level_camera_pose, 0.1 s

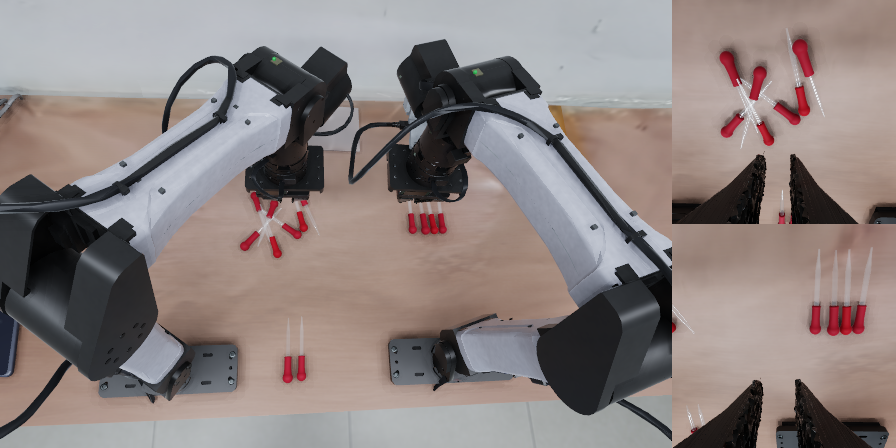R 160 576 249, -3 100 -1, 100 3 0, 23. L -23 591 249, 0 100 -2, 100 0 3, 18. Camera 717, 8 94 32, 100 -9 0
R540644312497600499600503500023 L494648312500600498600500503018

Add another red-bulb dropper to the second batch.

R543641314500600499600501504023 L497648313500600500600500503018
